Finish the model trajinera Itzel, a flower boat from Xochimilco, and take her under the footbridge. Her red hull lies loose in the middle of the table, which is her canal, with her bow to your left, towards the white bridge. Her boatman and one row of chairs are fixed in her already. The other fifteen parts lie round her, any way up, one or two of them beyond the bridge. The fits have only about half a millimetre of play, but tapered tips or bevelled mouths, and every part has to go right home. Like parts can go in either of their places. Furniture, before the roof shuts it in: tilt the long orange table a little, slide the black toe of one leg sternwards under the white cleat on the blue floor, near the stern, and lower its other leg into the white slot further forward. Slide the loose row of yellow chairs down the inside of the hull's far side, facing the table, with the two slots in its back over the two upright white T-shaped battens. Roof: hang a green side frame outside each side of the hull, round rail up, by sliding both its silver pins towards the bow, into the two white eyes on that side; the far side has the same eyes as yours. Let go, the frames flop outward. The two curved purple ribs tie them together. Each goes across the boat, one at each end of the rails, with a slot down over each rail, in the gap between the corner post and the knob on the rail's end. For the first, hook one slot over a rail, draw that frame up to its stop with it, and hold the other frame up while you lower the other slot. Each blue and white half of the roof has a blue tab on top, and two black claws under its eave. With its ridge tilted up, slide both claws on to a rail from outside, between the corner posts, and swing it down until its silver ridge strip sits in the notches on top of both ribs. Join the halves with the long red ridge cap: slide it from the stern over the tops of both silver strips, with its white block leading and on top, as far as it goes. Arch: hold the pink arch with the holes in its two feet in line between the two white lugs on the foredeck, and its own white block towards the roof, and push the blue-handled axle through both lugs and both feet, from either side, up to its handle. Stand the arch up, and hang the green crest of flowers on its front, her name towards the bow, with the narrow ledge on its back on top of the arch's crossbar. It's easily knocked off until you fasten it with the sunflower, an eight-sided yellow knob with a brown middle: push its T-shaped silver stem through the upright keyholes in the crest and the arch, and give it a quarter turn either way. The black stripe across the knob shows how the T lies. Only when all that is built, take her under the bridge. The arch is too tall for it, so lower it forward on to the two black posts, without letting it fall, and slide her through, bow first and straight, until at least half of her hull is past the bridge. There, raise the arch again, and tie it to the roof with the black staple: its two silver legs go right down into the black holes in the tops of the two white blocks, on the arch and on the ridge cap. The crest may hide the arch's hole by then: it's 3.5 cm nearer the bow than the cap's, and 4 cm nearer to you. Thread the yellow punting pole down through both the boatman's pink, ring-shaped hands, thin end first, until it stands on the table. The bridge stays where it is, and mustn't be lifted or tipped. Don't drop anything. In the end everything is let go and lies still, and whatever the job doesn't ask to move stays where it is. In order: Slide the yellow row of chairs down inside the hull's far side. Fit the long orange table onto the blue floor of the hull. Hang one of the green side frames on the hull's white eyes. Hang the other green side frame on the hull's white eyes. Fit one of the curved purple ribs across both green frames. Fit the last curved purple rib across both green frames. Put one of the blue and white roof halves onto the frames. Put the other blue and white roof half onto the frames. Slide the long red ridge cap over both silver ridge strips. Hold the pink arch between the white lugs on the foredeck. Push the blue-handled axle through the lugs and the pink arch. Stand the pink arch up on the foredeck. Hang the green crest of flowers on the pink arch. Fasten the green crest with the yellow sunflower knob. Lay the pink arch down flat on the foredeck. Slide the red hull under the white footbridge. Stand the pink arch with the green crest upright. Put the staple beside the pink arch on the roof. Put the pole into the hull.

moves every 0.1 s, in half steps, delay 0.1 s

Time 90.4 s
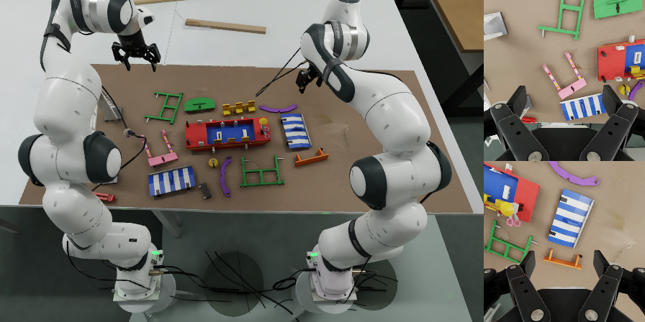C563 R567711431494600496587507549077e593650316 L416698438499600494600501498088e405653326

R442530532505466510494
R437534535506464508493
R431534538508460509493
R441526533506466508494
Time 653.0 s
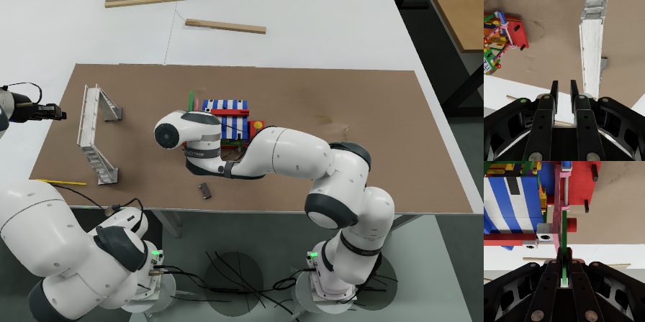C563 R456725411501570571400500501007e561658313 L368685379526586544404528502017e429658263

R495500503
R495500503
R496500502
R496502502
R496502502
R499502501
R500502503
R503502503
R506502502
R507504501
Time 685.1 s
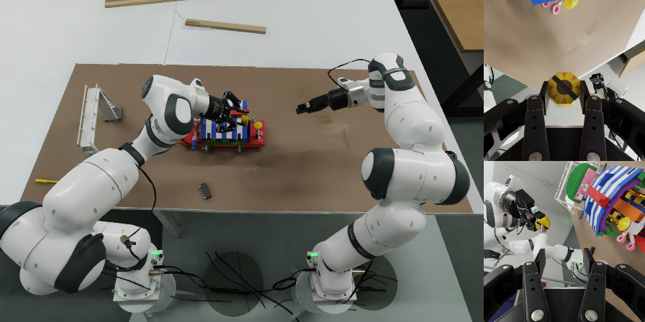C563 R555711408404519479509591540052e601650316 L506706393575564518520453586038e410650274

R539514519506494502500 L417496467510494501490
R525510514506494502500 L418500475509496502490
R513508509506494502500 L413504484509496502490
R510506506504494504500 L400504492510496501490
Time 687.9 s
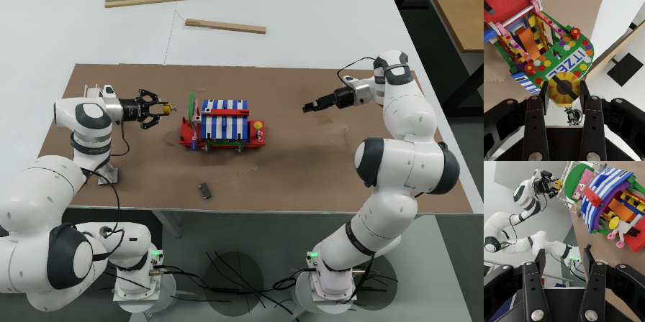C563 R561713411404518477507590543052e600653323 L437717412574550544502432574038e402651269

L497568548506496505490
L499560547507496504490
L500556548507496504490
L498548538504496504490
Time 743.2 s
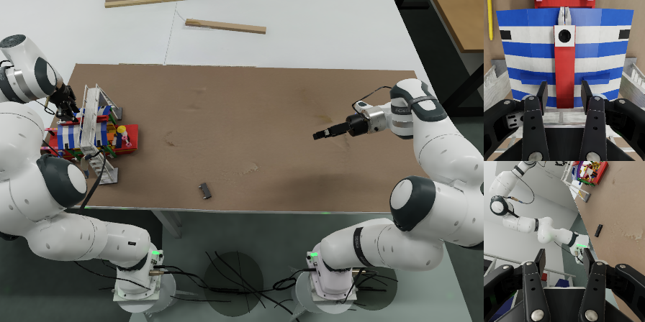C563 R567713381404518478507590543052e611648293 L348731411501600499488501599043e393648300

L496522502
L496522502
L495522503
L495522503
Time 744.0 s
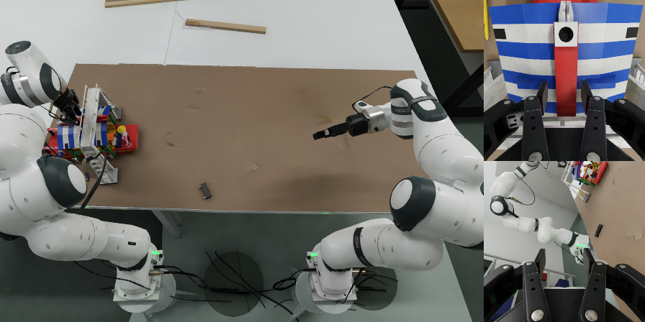C563 R567713381404518478507590543052e611648293 L349735411501600500488500599043e393648300

L490506505
L490506505
L490506505
L492504503
L493502505
L495498503
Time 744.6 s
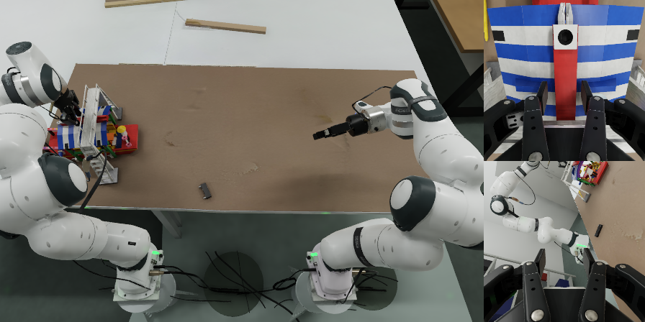C563 R567713381404518478507590543052e611648293 L348736411500600499488501599043e393648301

L497496503
L497496503
hold
hold
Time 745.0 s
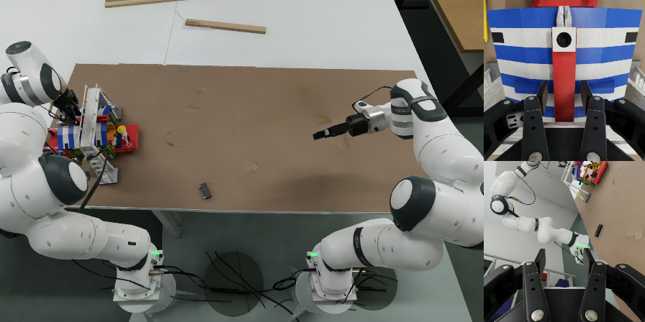C563 R567713381404518478507590543052e611648293 L348736411500600499487501599043e393648302

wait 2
L503500497
L503500497
L501500496
L501500496500500500460
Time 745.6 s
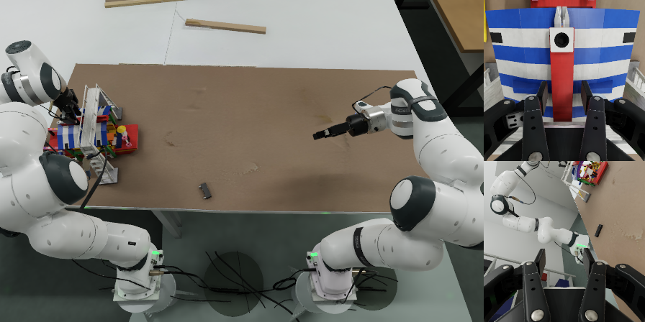C563 R567713381404518478507590543052e611648293 L347736412500600499487501599043e393648302

L501500496500500500460
L501500496500500500460
L501500496500500500471
L503500497500500500475
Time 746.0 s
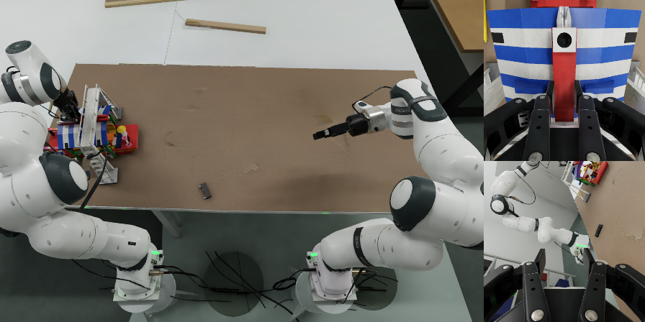C563 R567713381404518478507590543052e611648293 L348736412500600499487501599025e393648302

L503500497500500500475
L503500497500500500475
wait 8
L500500497
L497500497
L494500498
L491500498
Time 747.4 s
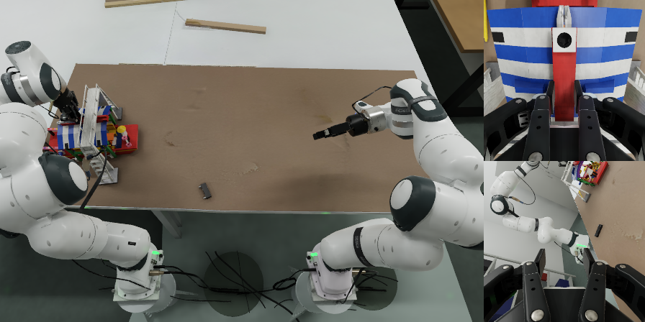C563 R567713381404518478507590543052e611648293 L348736411500600499487501599025e393648302

L490500499
L487500499
L487500499
L487500499
L490500499
L490500499
L492500501
L492500501
L493500502
L495500503
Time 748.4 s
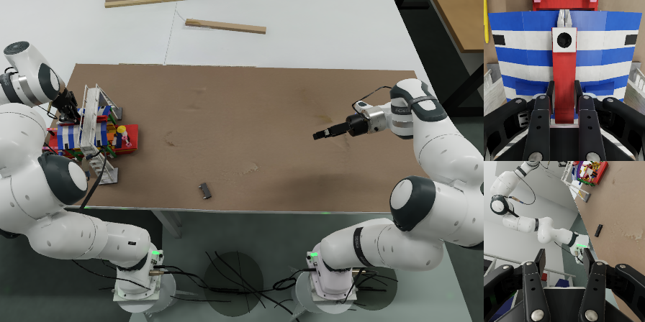C563 R567713381404518478507590543052e611648293 L347736411500600499487501599025e393648302

L496500502
L496500502
L496500502
L496500502
L496500502
L496500502
L496500502
L496500502
L496500502500500500516
L496500502500500500516
L496500502500500500516
L497500503500500500511
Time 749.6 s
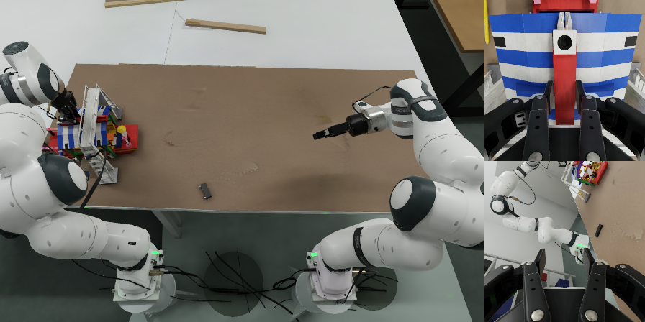C563 R567713381404518478507590543052e611648293 L346736410500600499488501599035e392648302

L506500505
L512500508
L512500508
L512500505
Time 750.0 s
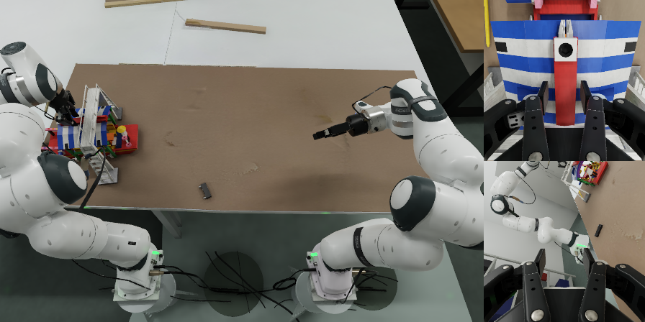C563 R567713381404518478507590543052e611648293 L345736410500600499487501599041e392648302

L510500504
L507498501
L504498501
L501480501
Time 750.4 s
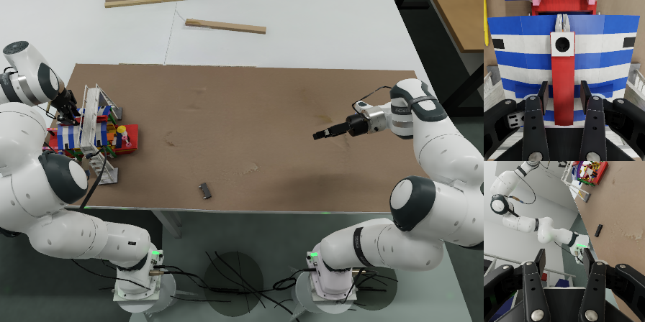C563 R567713381404518478507590543052e611648293 L346736411500600499488501599041e393648302

L500460500
L481440510507502498500
L461426517514506496500
L440432522521510492500
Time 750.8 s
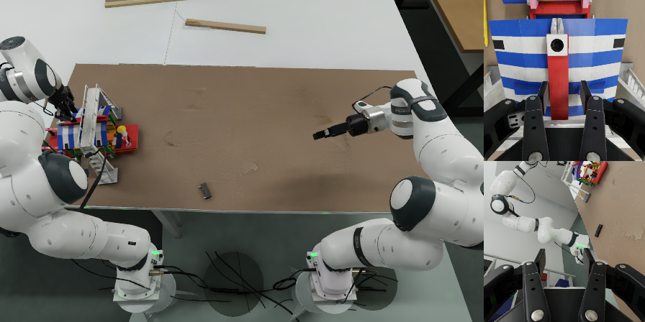C563 R567713381404518478507590543052e611648293 L344731413499600502489498599041e392648302

L425442522525514490500
L417456525528514490500
L431472524522512493500
L426480526524512494500
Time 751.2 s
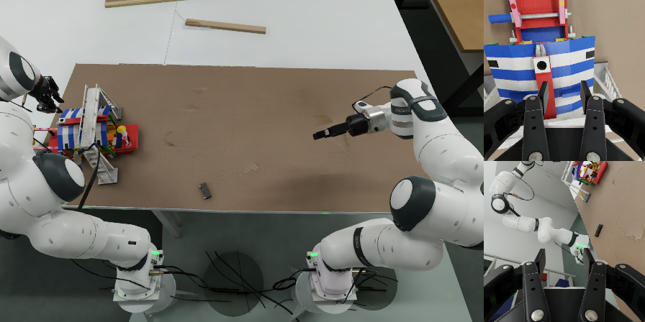C563 R567713381404518478507590543052e611648293 L335722416504599514494486599041e391648302

L421484526525514496500
L408482525529516494500
L425488519522512496500
L418488511524512497500
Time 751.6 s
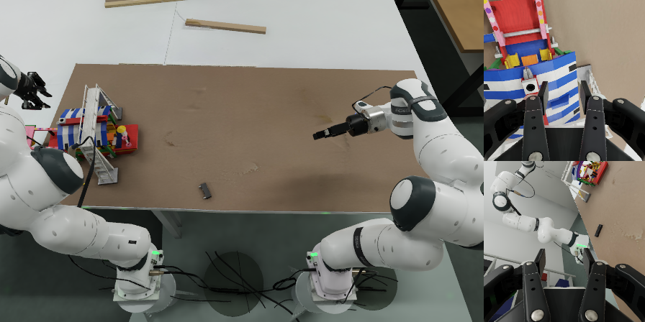C563 R567713381404518478507590543052e611648293 L324718420508596526500474597041e390648305

L415490508525514498500
L404490506530514497500
L421494502521510497500
L418496497521512497495
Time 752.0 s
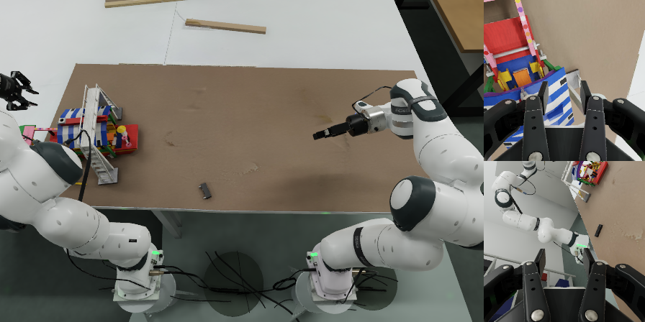C563 R567713381404518478507590543052e611648293 L313716420513592538505461592041e388649309

L417496494524514497495
L406496489527516494495
L421498486521512494500
L418498484521512497500
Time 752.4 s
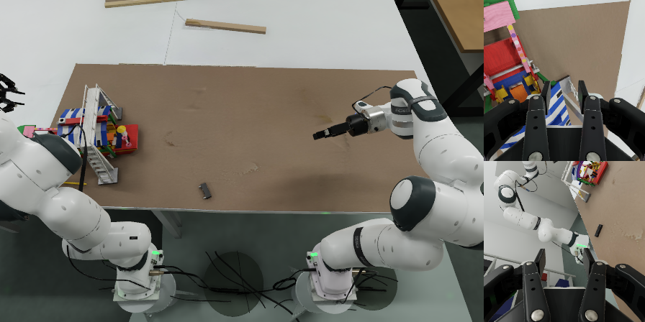C563 R567713381404518478507590543052e611648293 L302716420517586549509449586036e386651314

L417498485522514496500
L408498480527516494500
L419500479521512497500
L416506477521514497500
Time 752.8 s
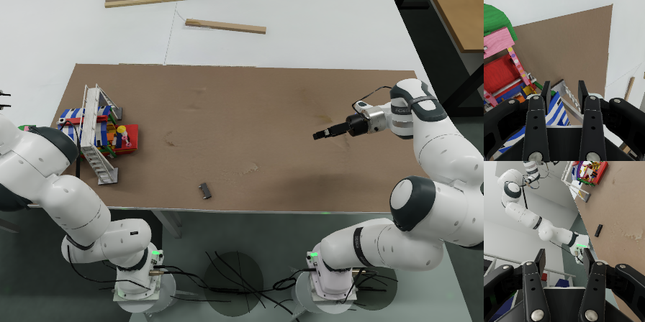C563 R567713381404518478507590543052e611648293 L290715417523578558512439578036e381655321

L417508480525516496500
L411508477529518494500
L405520469532518494500
L406528465535520494500
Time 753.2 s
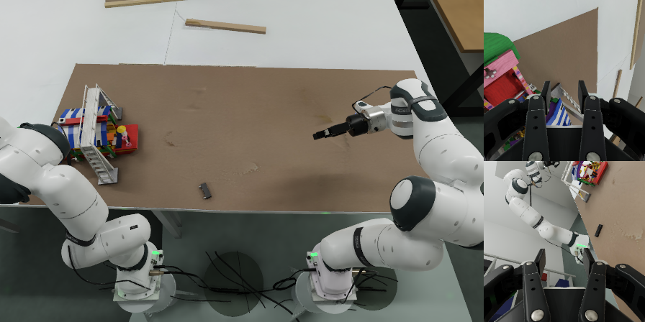C563 R567713381404518478507590543052e611648293 L279716413529569566515428568036e371661327

L417528470532518494500
L427538468534518495495
L435544464537520495495
L448538468532518497495
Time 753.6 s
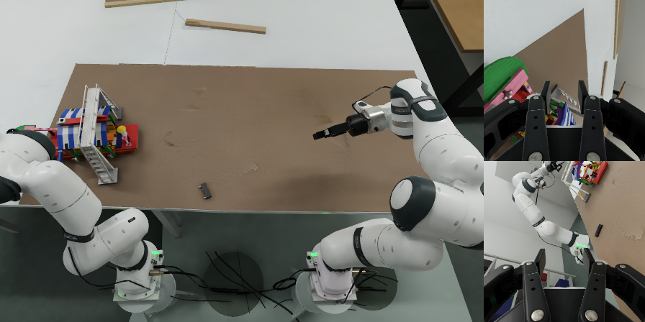C563 R567713381404518478507590543052e611648293 L269721409536558573517419556036e359669329

L458548463534518495500
L468556461534518495500
L475556462534518495500
L483564459534518495500
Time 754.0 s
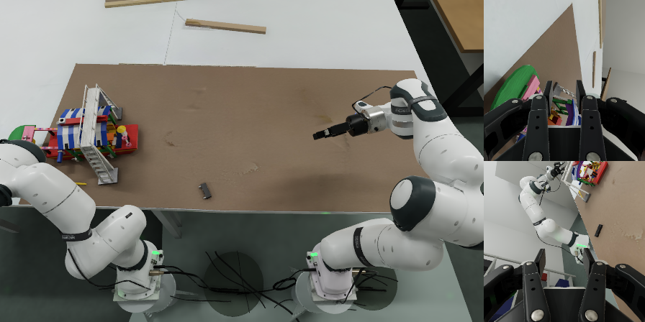C563 R567713381404518478507590543052e611648293 L262731403545543579519410538031e346680327

L492568458534516495500
L497572458534516495500
L499552467528512495500
L500548470528512495500
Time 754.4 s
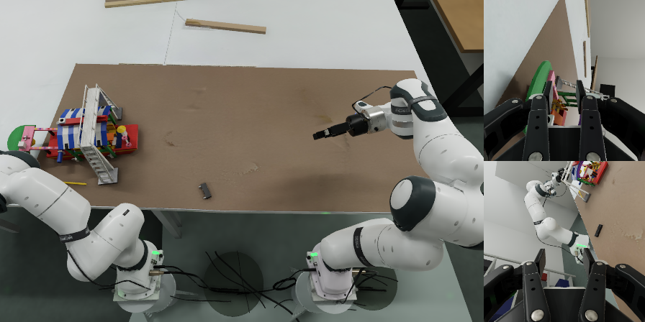C563 R567713381404518478507590543052e611648293 L262743397552529580518404523031e338690325

L503542473525512496500
L504540474524512497500
L501532477521510497500
L502524486518508497500
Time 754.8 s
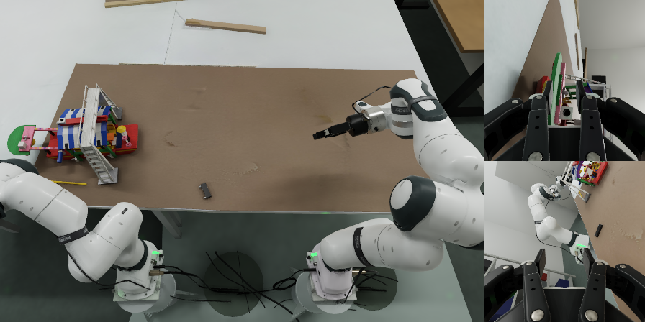C563 R567713381404518478507590543052e611648293 L263752394557519580517402512031e333698323

L504518493517506499500
L507512498514504499500
L507508498511504499500
L504500496508502499500
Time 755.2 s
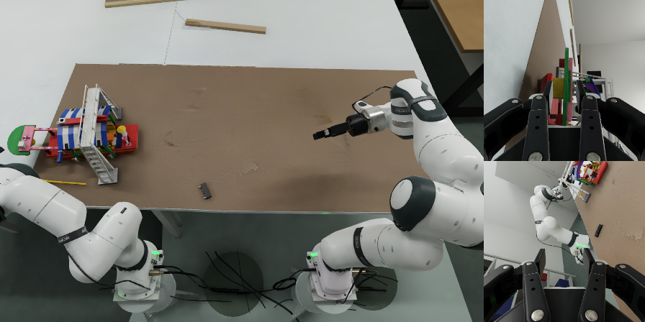C563 R567713381404518478507590543052e611648293 L265757393560514579516401506031e330703322

L503494497508502499500
L504490501507500501500
L506490505506500500500
L509492508
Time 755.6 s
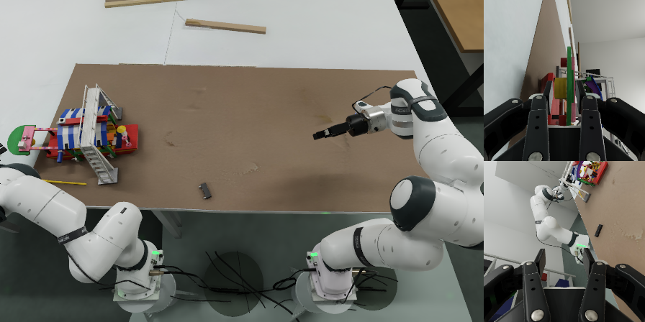C563 R567713381404518478507590543052e611648293 L266758394561513579516401504031e330704322

L506492505
L504492501
L501492499
L500492494
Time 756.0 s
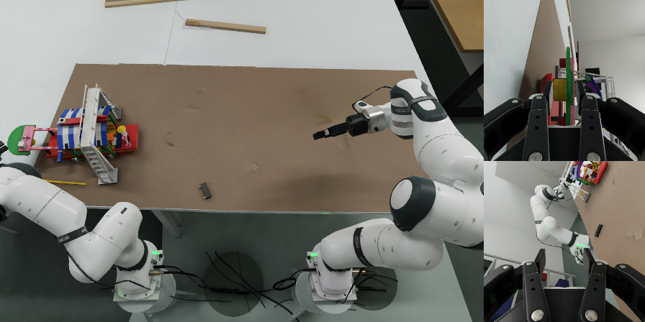C563 R567713381404518478507590543052e611648293 L267758396561513578516401503031e330704323

L500492494
L500492494
L500492494
L498492496
L500490497
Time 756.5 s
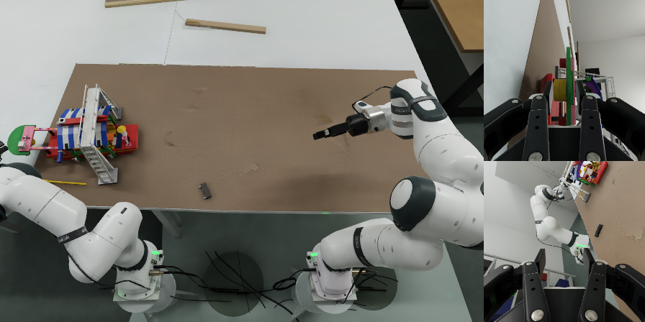C563 R567713381404518478507590543052e611648293 L267758395561512578516401503031e330704323

L500490497
L501492499
L501494499
hold
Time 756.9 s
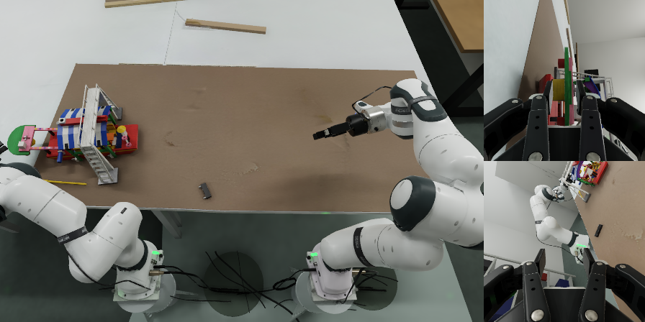C563 R567713381404518478507590543052e611648293 L266757395560511579516401502031e330703322

hold
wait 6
L509502511
L517504520
L517504520
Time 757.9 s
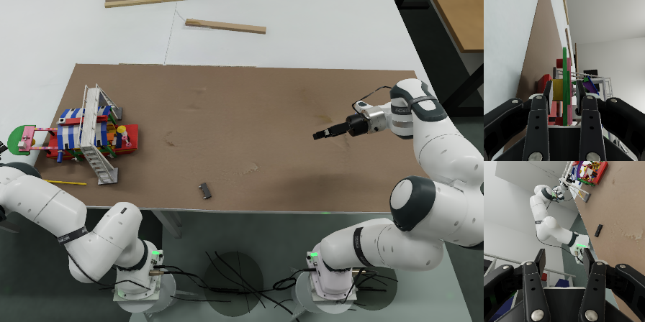C563 R567713381404518478507590543052e611648293 L267757395560511579515401501031e331703323

L520504523
L517504523
L513506519
L510506519
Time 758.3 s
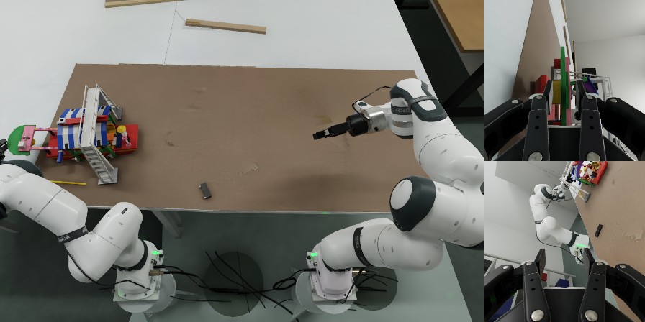C563 R567713381404518478507590543052e611648293 L270757398562509578515401500031e332702324

L508508518
L508508518
L505508515
L505508515
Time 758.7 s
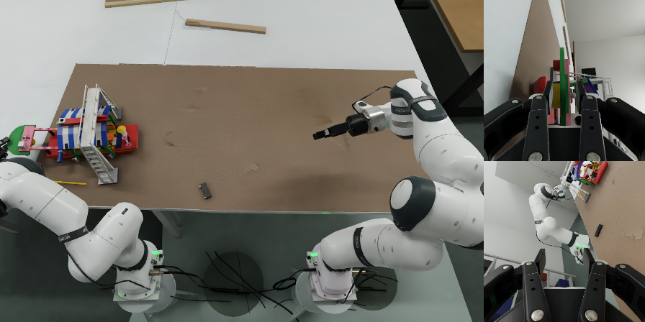C563 R567713381404518478507590543052e611648293 L272757400561509578515401500031e333700325

L504508514
L501506511
L501506508
L498506506
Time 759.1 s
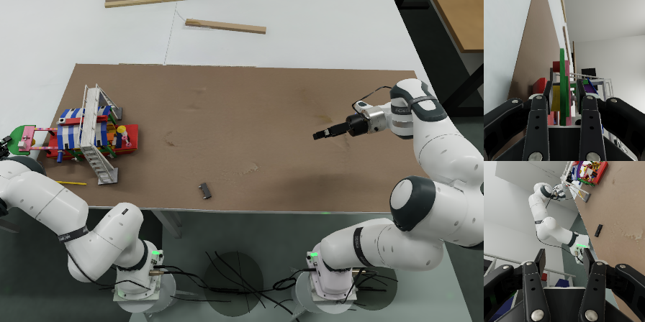C563 R567713381404518478507590543052e611648293 L273757402561509578514401500031e333700326

L496506504
L496508504
L496508504
L499506504
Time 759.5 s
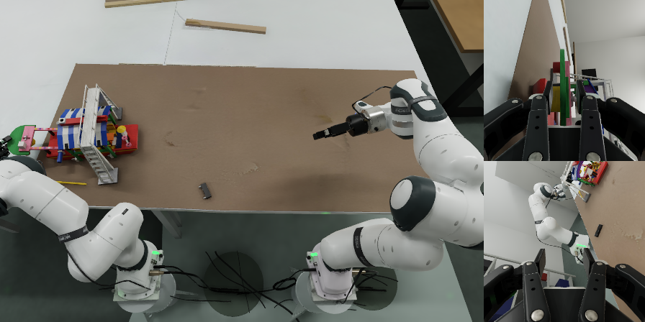C563 R567713381404518478507590543052e611648293 L273757402561510579515401501031e334699326

L500504503
hold
hold
L501502496
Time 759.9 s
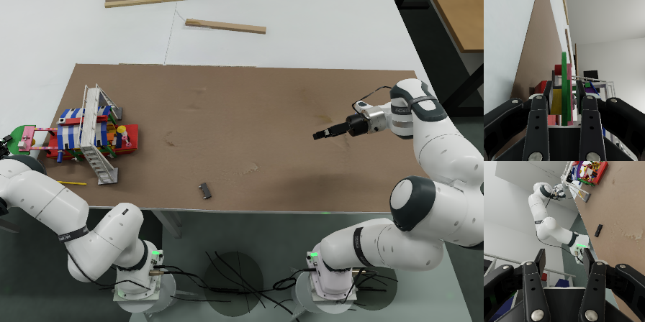C563 R567713381404518478507590543052e611648293 L272758403560511579516401502031e334699327

hold
hold
L499500499500500500470
L499500499500500500470
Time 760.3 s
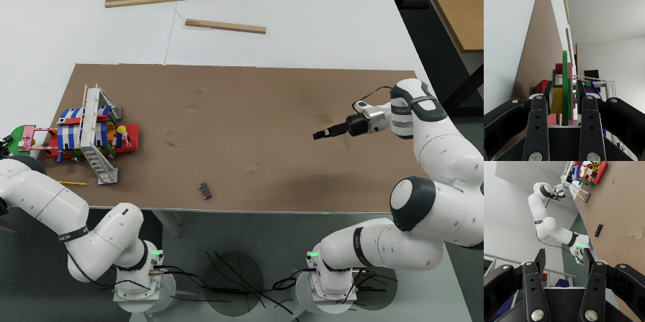C563 R567713381404518478507590543052e611648293 L273758402560511579516401502031e334698327

L499500499500500500470
L499500499500500500484
L499502499500500500493
L499502499500500500493
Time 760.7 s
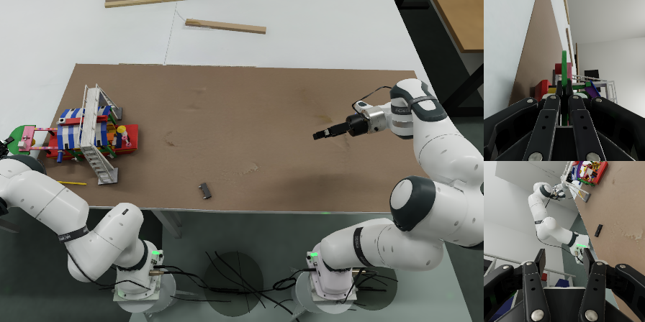C563 R567713381404518478507590543052e611648293 L273758402560511579516401502007e334698327

L499502499500500500493
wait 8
L503484500499500510493
L508468499499500523493
L516450500496500534493
L523436504494500540493
L534420506494498546493
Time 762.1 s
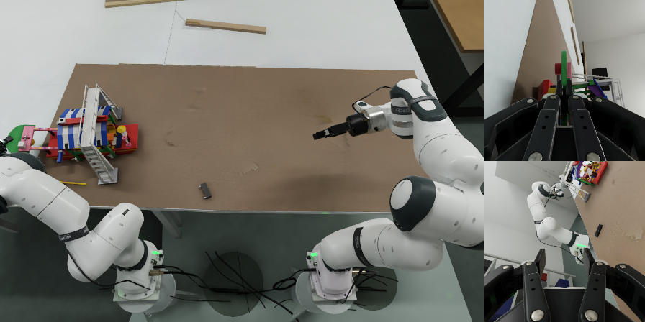C563 R567713381404518478507590543052e611648293 L273755402560518578526403502007e337694327

L543414506495498551493
L551412505495496554493
L560412505496496555493
L567416506496496555493
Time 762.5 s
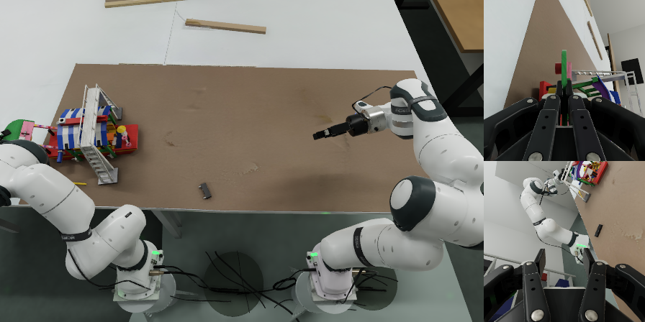C563 R567713381404518478507590543052e611648293 L277745403554536576550413506007e349678328

L573420505496496555493
L578426505498496554493
L583430506499496555493
L590436507500496554493
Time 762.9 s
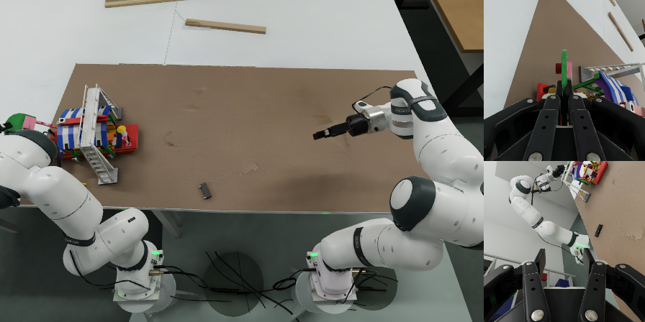C563 R567713381404518478507590543052e611648293 L285735405541553574573432509007e366662323

L595442507500498554493
L598450507499498552493
L598456507500498551493
L595464507500500545493
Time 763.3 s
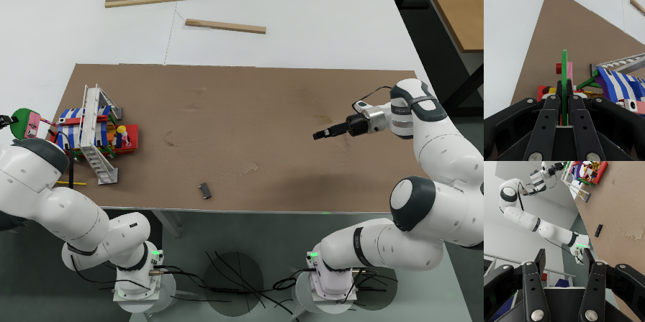C563 R567713381404518478507590543052e611648293 L296727406523565573589456512007e383651308

L590472507500500543493
L568480504500500527493
L558486504500498521493
L550488501500498518493
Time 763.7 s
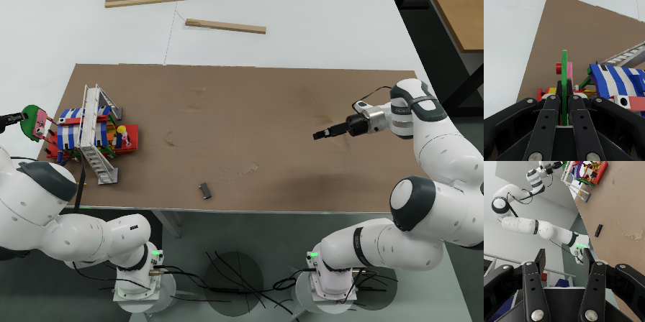C563 R567713381404518478507590543052e611648293 L306724407509569572597476511007e392648293

L546490503498498517493
L544492504500496516493
L533494502501496508493
L530496502499496507493
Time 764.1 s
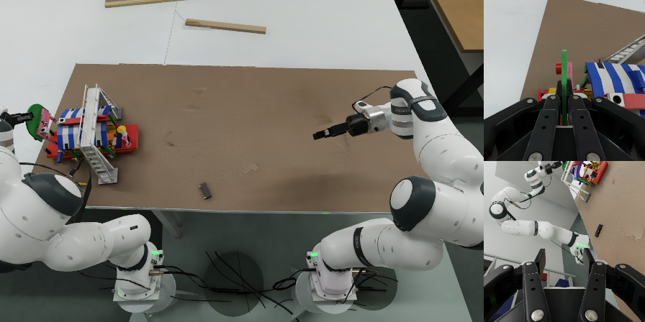C563 R567713381404518478507590543052e611648293 L311723407502570572599487510007e396647287

L527496503498496506493
L529496504498496506493
L529496504498496506493
L527496503499496504493
